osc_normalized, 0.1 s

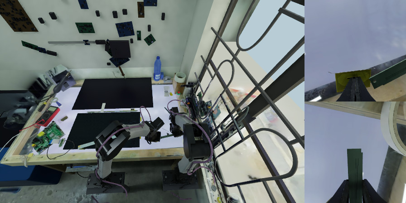R 270 -238 33, 3 -17 -99, -98 -20 1, 14. L 239 -83 16, 9 -24 -97, -23 -95 21, 0. Camera -92 -28 878, 62 -4 -79, -4 -100 2

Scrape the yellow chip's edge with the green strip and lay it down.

[0.022, -0.013, -0.016, 0.021, 0.004, 0.100, 1.00, 0.000, -0.002, 0.000, 0.000, 0.000, 0.000, 1.00]
